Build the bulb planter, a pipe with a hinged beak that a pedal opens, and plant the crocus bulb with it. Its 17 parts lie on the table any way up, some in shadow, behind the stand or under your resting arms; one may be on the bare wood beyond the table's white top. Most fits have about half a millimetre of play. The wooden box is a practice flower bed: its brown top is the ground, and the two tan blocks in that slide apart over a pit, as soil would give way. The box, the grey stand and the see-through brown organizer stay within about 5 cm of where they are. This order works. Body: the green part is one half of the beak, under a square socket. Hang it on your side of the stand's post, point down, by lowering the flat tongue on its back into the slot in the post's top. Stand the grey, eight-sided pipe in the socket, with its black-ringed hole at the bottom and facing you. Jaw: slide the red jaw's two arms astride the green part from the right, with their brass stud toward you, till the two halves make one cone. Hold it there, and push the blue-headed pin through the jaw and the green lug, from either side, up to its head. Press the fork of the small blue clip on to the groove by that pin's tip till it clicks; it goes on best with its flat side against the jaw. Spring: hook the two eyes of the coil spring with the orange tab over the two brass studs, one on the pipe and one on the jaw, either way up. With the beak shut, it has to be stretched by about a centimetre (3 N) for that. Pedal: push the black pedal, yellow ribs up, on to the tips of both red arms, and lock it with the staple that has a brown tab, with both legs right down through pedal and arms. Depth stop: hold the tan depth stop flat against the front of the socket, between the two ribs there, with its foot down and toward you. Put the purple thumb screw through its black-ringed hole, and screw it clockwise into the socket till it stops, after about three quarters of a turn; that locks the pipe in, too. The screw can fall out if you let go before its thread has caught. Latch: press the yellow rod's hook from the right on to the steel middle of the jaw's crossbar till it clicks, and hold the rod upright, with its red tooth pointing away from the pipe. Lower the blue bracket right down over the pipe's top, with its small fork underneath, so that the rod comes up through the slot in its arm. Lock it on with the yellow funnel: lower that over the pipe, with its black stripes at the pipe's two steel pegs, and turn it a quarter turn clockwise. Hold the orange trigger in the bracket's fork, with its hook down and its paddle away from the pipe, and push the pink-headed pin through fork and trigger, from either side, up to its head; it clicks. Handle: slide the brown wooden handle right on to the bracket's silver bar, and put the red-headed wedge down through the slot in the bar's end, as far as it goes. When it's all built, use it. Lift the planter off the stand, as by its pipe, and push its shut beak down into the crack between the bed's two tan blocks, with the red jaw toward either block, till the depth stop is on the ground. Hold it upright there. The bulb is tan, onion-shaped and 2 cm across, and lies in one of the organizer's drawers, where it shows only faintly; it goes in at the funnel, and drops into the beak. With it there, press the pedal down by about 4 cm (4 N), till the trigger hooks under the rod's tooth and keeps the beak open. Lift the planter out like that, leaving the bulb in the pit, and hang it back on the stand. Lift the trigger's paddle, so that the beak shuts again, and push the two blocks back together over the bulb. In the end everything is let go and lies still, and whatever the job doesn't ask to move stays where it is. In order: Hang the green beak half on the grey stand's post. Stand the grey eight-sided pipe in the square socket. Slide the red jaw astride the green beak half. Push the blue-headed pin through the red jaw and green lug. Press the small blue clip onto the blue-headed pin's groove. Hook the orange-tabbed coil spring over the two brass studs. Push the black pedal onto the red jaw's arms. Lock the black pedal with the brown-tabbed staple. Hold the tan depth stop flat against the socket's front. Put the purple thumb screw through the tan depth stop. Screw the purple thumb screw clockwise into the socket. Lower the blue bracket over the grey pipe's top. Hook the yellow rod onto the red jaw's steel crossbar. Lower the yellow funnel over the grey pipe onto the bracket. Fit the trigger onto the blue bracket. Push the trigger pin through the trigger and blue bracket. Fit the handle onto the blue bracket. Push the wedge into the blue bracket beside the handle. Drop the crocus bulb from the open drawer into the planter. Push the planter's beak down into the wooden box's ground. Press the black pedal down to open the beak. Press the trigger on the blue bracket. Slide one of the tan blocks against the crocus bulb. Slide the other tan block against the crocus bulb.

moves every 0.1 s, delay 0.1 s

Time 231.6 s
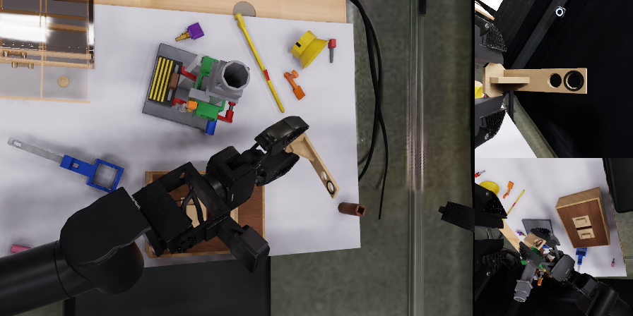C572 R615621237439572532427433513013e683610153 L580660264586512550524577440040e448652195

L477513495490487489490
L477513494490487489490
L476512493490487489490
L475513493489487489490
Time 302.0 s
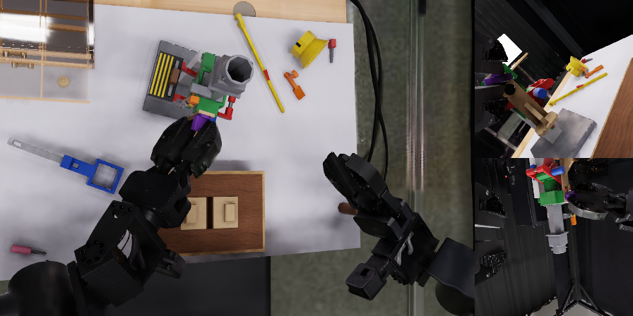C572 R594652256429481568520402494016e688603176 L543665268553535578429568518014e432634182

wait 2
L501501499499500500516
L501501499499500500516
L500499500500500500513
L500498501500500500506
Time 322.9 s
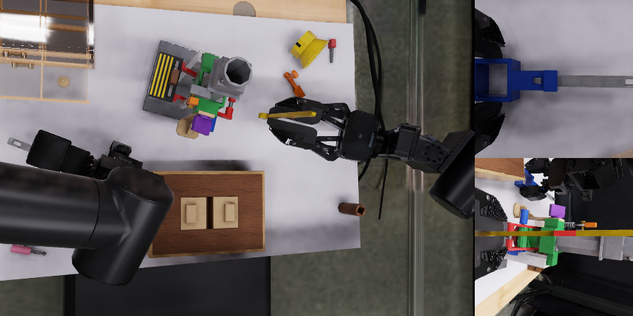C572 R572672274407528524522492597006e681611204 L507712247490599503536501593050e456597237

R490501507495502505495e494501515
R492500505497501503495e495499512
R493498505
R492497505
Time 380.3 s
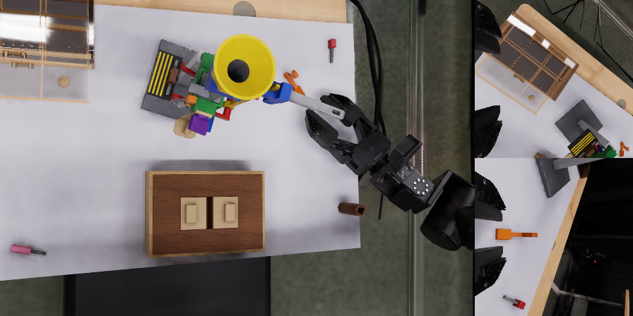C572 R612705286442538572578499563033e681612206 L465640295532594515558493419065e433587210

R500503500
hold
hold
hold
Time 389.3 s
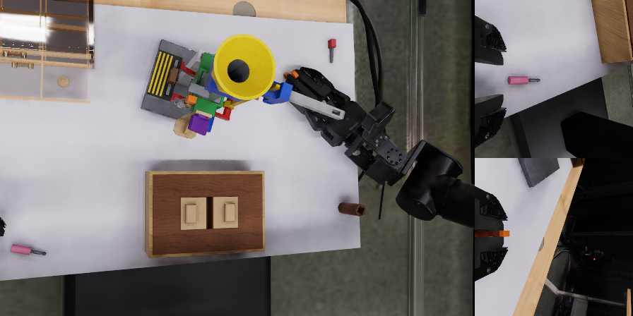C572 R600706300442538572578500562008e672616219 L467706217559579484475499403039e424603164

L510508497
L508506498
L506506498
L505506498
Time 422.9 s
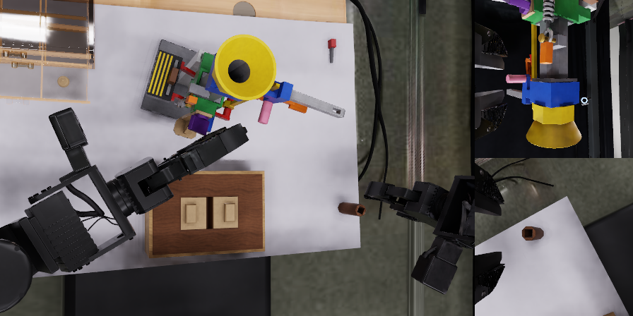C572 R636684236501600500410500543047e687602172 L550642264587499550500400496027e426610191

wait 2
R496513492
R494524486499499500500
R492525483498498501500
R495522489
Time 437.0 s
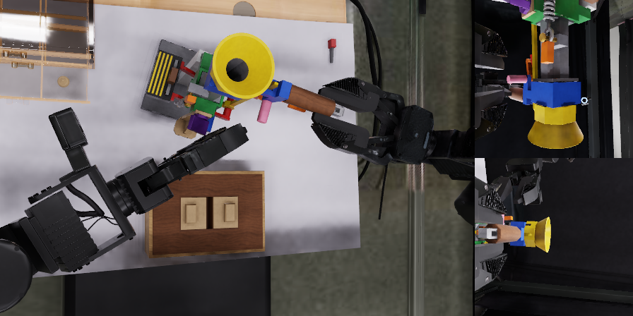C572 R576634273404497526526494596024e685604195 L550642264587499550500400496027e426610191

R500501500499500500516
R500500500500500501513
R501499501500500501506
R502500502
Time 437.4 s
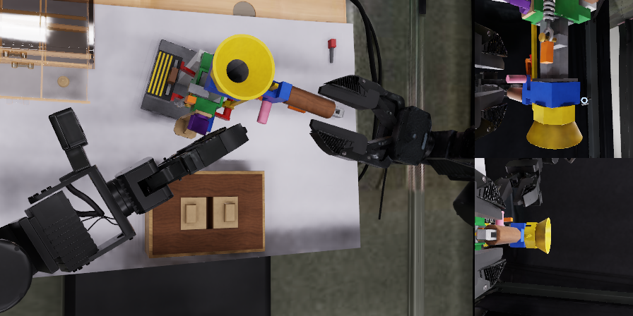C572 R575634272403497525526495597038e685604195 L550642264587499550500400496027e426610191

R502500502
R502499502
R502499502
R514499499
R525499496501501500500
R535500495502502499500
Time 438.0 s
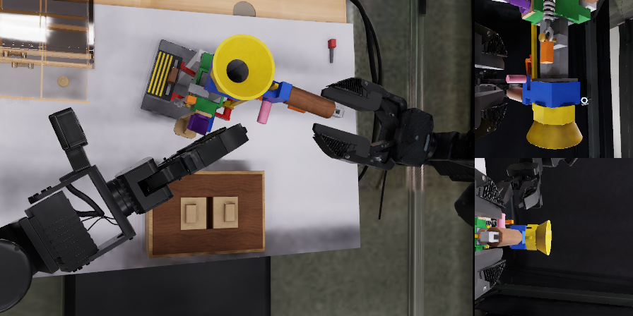C572 R579634271403497525525494597039e686604192 L550642264587499550500400496027e426610191

R537501493
R528501497
R520507500506500493500
R519513500511498487500
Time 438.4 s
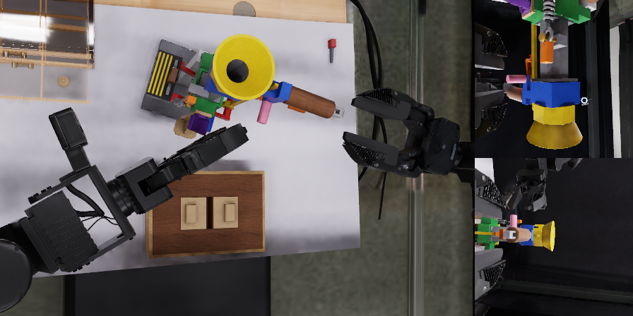C572 R589636268403501524524489597039e687604184 L550642264587499550500400496027e426610191

R523514503513498485500
R523513503513498486500
R522513503513498486500
R522514503513498486500
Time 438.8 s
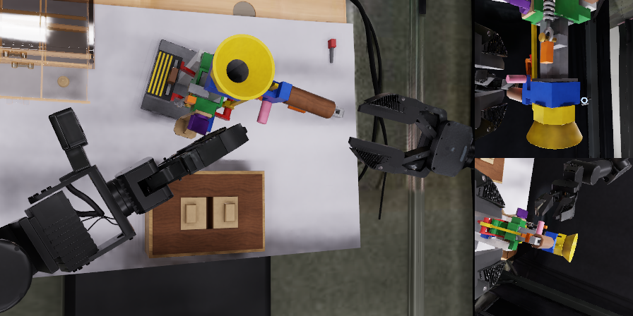C572 R597644267404518521515468594039e687604182 L550642264587499550500400496027e426610191

R521515504514497486500
R521516505513497486500
R521516507513497486500
R520515508513496486500
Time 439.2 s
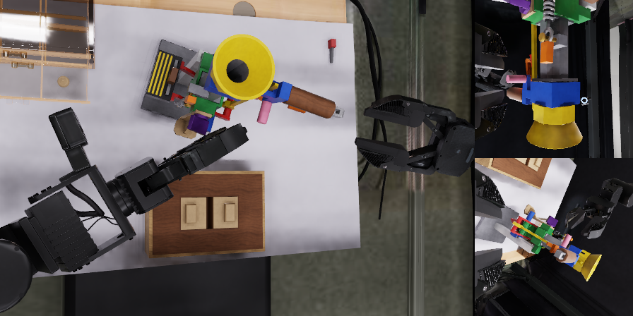C572 R604652268408533520501449586039e687604182 L550642264587499550500400496027e426610191

R519516510513496486500
R518517511513495486500
R516518513513495486500
R516518515512495486500
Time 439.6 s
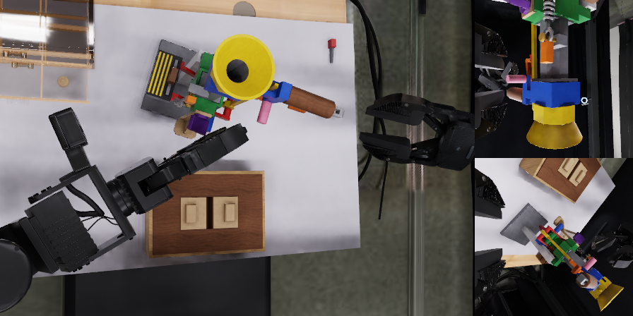C572 R611660271415548521482436575039e687603186 L550642264587499550500400496027e426610191

R514518516511494486500
R513518518512494486500
R512518520511493485500
R512518521510493485500
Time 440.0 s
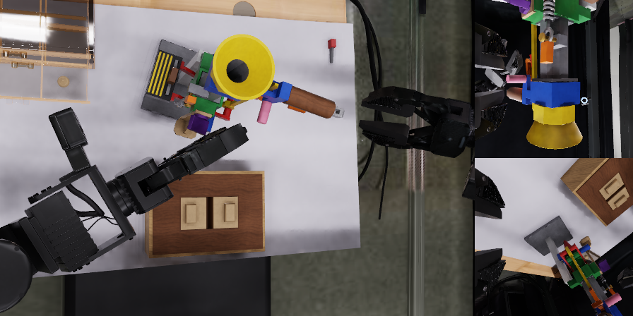C572 R616670277425563521461432561039e686602193 L550642264587499550500400496027e426610191

R510516524510492486500
R509517524510492485500
R508517526509492485500
R508516527508492485500
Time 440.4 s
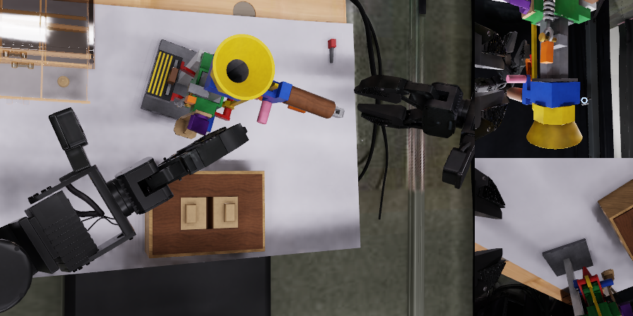C572 R619678286437575522439435546039e683601203 L550642264587499550500400496027e426610191

R508515529508492485500
R508514529507492484500
R507513529506492484500e485489530
R507513530506492484500e483489530
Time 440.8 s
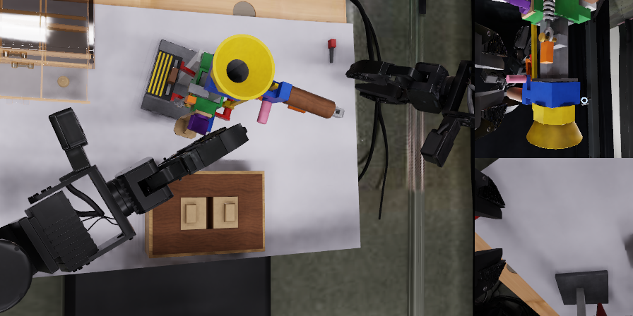C572 R621686297453585523421447530039e677599214 L550642264587499550500400496027e426610191

R509513529505492483500
R509512528505492484500
R508509528504491484500
R508508527503492484500
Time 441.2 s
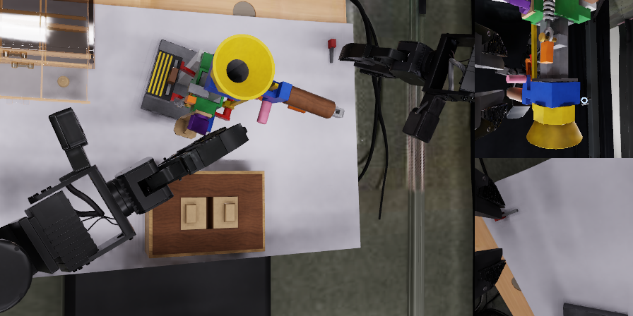C572 R623691308471592525407466515039e670596225 L550642264587499550500400496027e426610191

R505504517502495490500
R506503514501496491500
R508504514501496489500
R504502516501495490500
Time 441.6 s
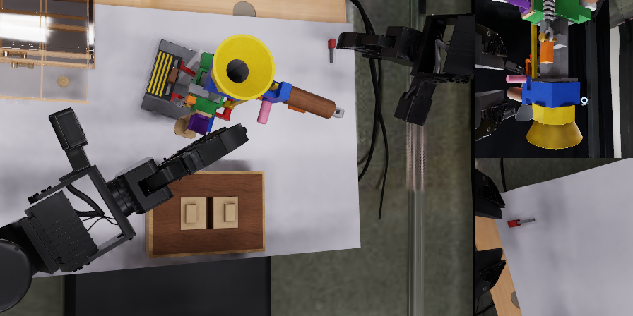C572 R624693315484595525402481507039e662595233 L550642264587499550500400496027e426610191

R505501510500497493500
R505500508500498494500
R505500507500498494500
R504500508501498494500
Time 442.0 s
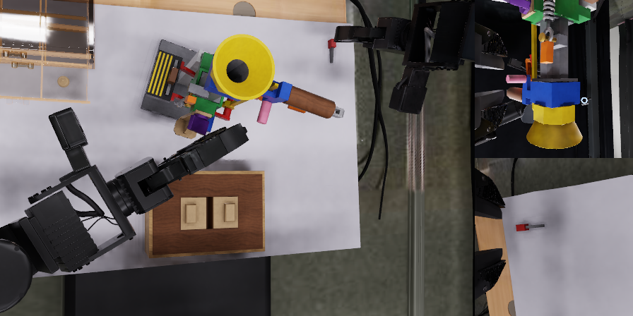C572 R625694318492597525400491502039e656595238 L550642264587499550500400496027e426610191

R505499509501498495500
R505499508500498495500
R504499508500498494500
R504500505500499496500
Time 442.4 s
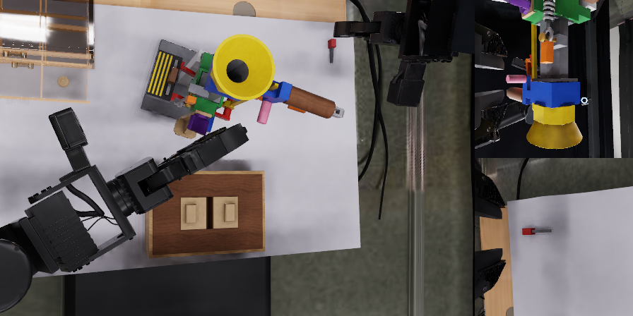C572 R626695322498597526400499498039e653594240 L550642264587499550500400496027e426610191

R503500502
R504500500
R502500500
R502500499
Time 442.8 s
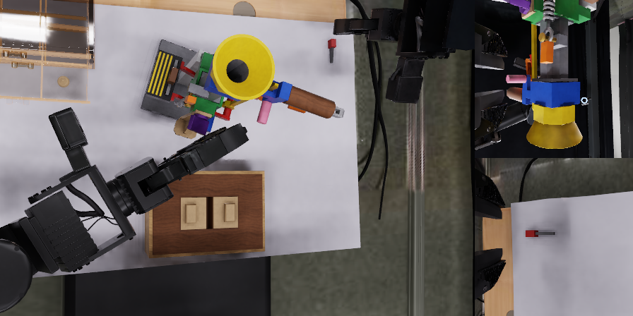C572 R626694322499597526400500498039e651595241 L550642264587499550500400496027e426610191

R502500499
R502500499
R503500499
R503500499
R502500499
R502500500
R502500500
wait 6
R500514495
R499526492
R499528489
R498523494
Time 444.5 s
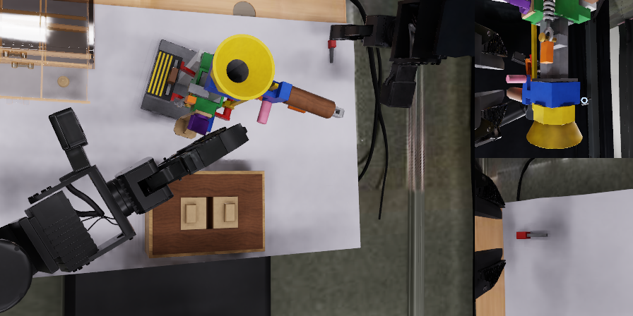C572 R627702320499597525400500498039e652597241 L550642264587499550500400496028e426610191

R499519499
R499516500
R500512501
R500509501
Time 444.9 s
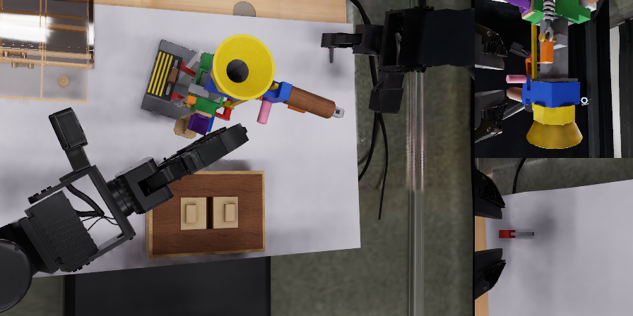C572 R626708319499597525400500498039e651601241 L550642264587499550500400496028e426610191

R500508502
R500507503
R500507503
R500507503
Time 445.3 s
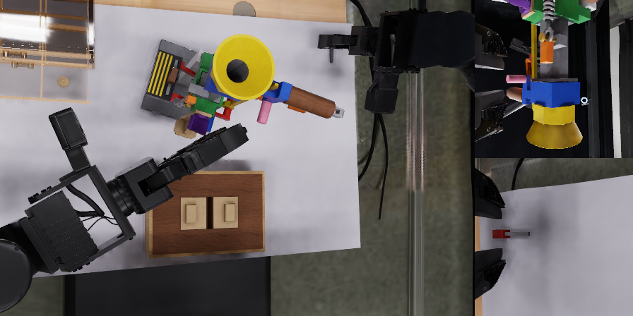C572 R626711320499597525400500498039e650602242 L550642264587499550500400496028e426610191

R500506503
R500503502
hold
hold
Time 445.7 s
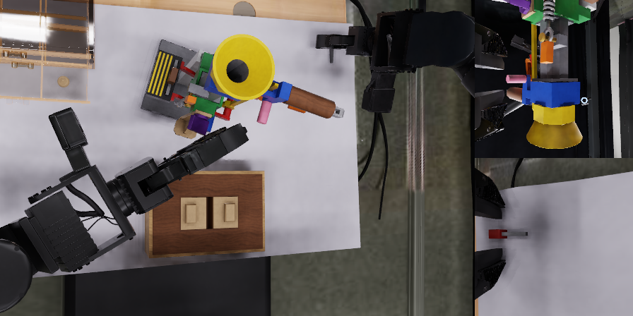C572 R626713320499597525400500498039e649603243 L550642264587499550500400496028e426610191

hold
R500500501501500500461
R500500500501500500461
R500500499500500500470
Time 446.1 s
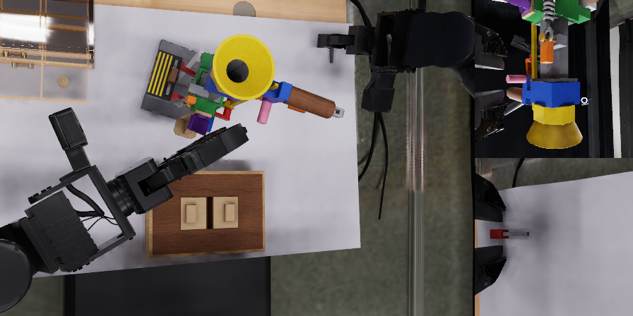C572 R626713321499596526400499498012e649603242 L550642264587499550500400496028e426610191

R501498498500500499488
R500498499500500500490
R499498499500500500490
R499498500500500500490
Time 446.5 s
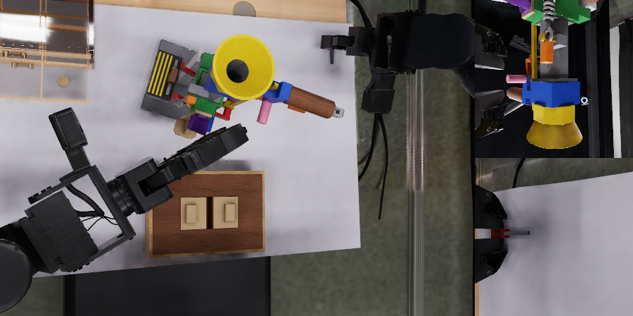C572 R626713320500597526400500498012e649603242 L550642264587499550500400496028e426610191

R499498500
R499499501
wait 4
R500485500
R500472500
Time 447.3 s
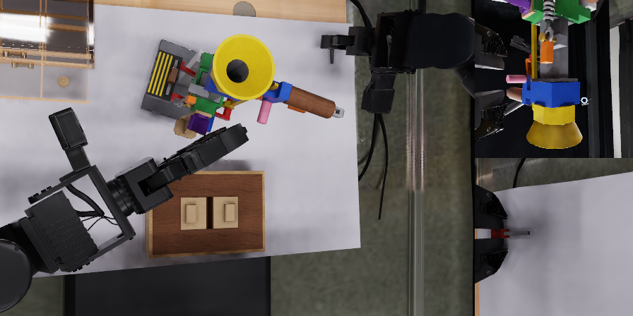C572 R626711320500597525400501498012e651602241 L550642264587499550500400496028e426610191

R496463501504496504490
R490464500508492509490
R488464497510490511490
R485464495510489512490
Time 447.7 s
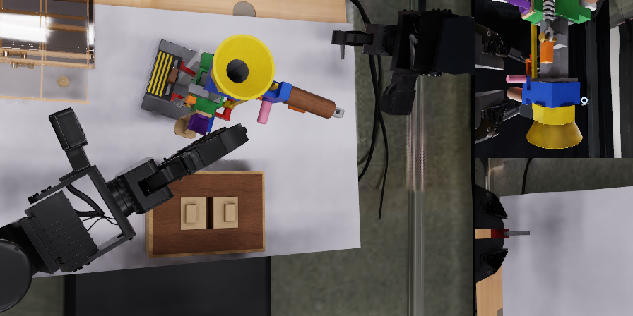C572 R625698320488594533401492489012e660596235 L550642264587499550500400496028e426610191

R483463494511489512490
R484463493512489512490
R484462491512489512490
R484462489513490512490
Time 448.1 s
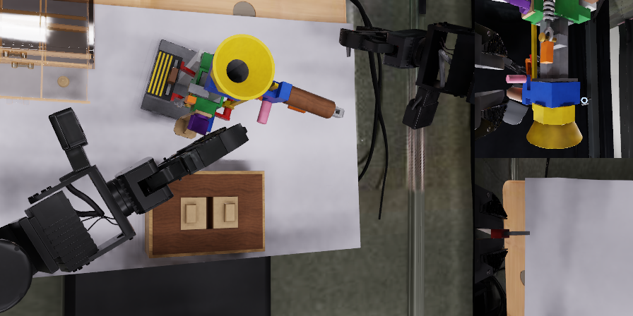C572 R619684317467584543407478471012e672594222 L550642264587499550500400496028e426610191

R484462488513490512490
R483463486513490512490e519501466
R484462487513490512490
R485465484513490511490
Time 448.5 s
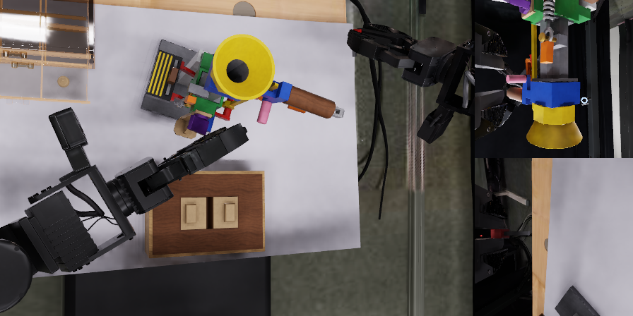C572 R613669312447568551417469454012e680595208 L550642264587499550500400496028e426610191

R485465483514491511490
R484464483514491511490
R484463482514491511490
R484464482514491511490
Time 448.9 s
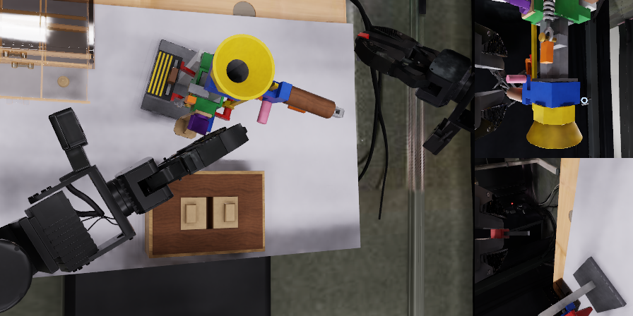C572 R608655305431548554429468438012e685598196 L550642264587499550500400496028e426610191

R484465480514491511490
R484467479514492510490
R485469478514492510490
R484469478514492511490
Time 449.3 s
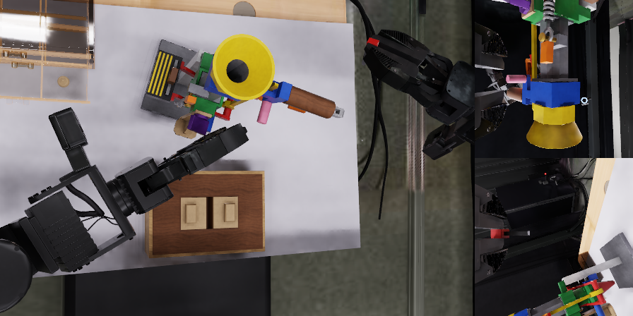C572 R602640297419525552442472423012e687601187 L550642264587499550500400496028e426610191

R485470478514492511490
R484470476514492510490
R484471475514492510490
R484472475514492510490
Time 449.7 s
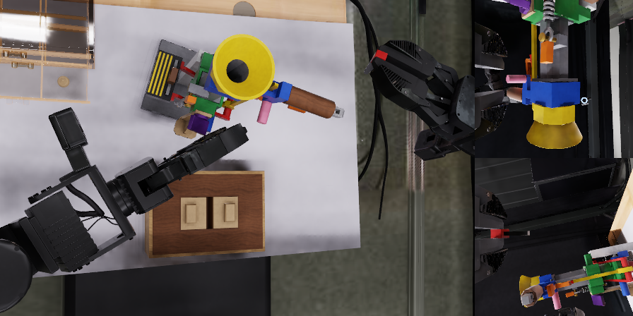C572 R596627288411502545455482412012e687603184 L550642264587499550500400496028e426610191

R483475474514492510490
R481475473514492510490
R481483475511493509490
R484491480507494506490
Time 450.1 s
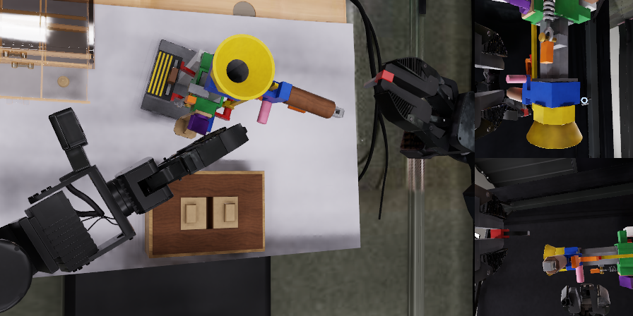C572 R589617278408481534466494406012e687604186 L550642264587499550500400496028e426610191

R487495484505495504490
R489494487505496504490
R491496489504497503490
R494499492502498502490
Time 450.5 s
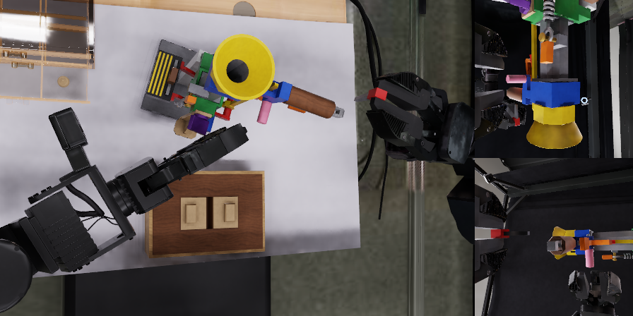C572 R585615272407475527472499404012e686604190 L550642264587499550500400496028e426610191

R496502495
R496504496501499501490
R496506496
R497507497501499501490
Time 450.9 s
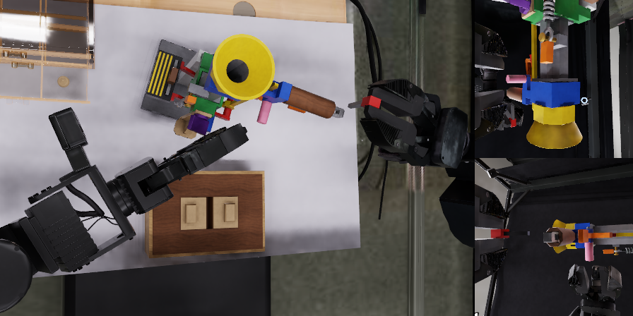C572 R584616271407473526473500404012e686604192 L550642264587499550500400496028e426610191

R497507497502499501490
R498505498
R500502500
hold
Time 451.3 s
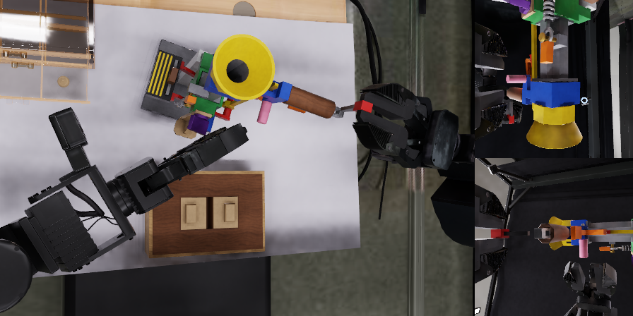C572 R583618270407472524474501403012e685604195 L550642264587499550500400496028e426610191

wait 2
R500503499
R499506499501501501490
R499508499501501502490
R499506499
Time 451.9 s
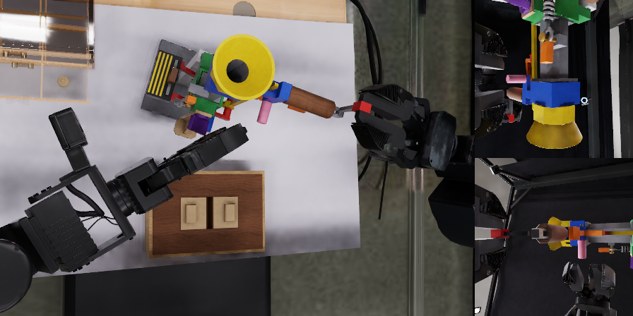C572 R583619270408470525473502404012e685605196 L550642264587499550500400496028e426610191

R500503500
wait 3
R500501499
R500502499
R500502499
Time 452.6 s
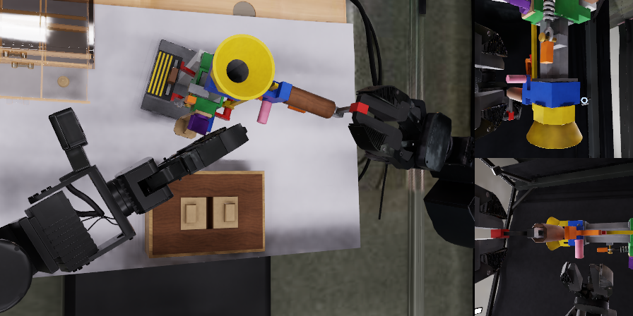C572 R583620270408470525473502404012e685605197 L550642264587499550500400496028e426610191

hold
hold
hold
hold
R500500501
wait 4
R500500500501500500490
hold
hold
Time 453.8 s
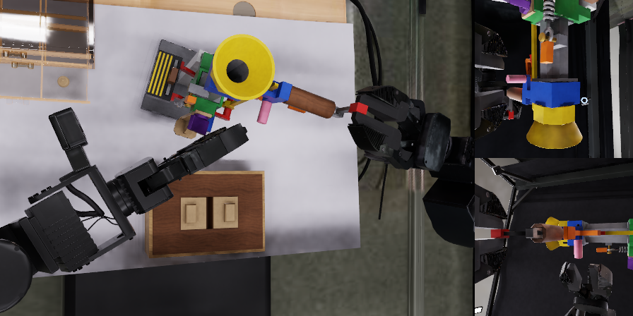C572 R583621270408469525473503404012e684605198 L550642264587499550500400496028e426610191

hold
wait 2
R500502500
R499504501
R499505501
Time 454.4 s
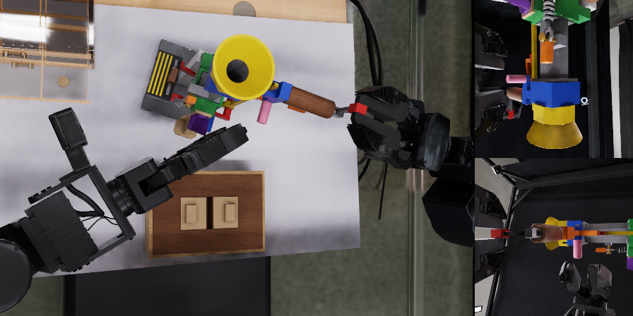C572 R582621270408469525473503404012e684605198 L550642264587499550500400496028e426610191

R500506500
R500504500
R500502500
hold
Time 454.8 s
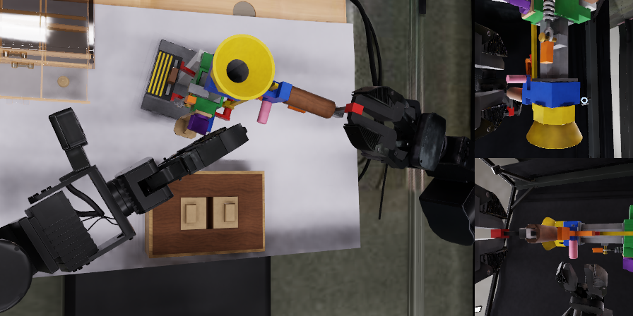C572 R582622270408470525473503404012e684606200 L550642264587499550500400496028e426610191

hold
R500504500
R500507500
R499509500
R499509501
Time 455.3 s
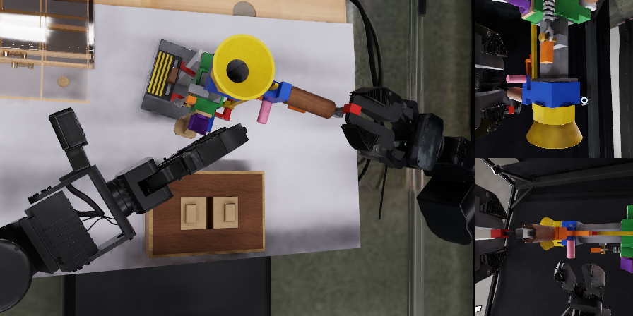C572 R582624270408469524473503404012e683606201 L550642264587499550500400496028e426610191

R500509501
R500509501
R499508500
R499506500
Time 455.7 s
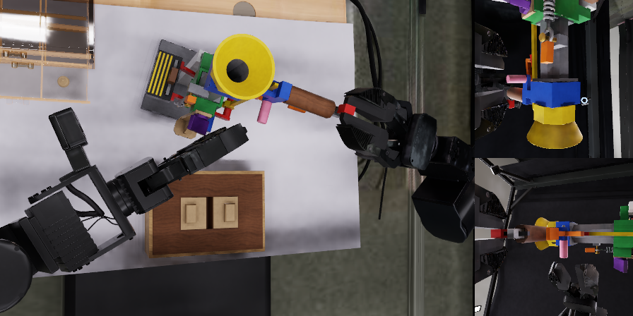C572 R582627270408469525473503404012e682607203 L550642264587499550500400496028e426610191

R499507500
R499507500
R499506499
R498506499
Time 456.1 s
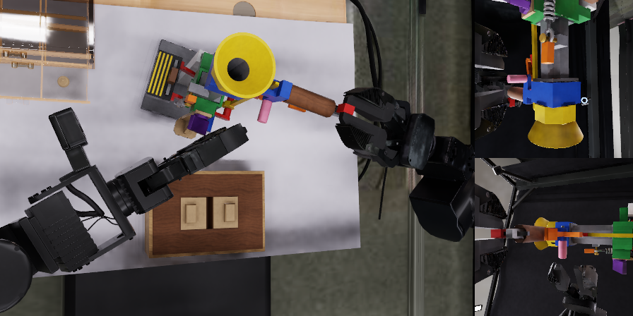C572 R582627271408468525473504404012e682608204 L550642264587499550500400496028e426610191

R498505499
R498505499
R498505499
R498505499
R498505499
R498505499
R498505499
R498505499
R498505499
R498505499
R498505499
R498507499
R498508499
R498508499
R498507499
R498507499
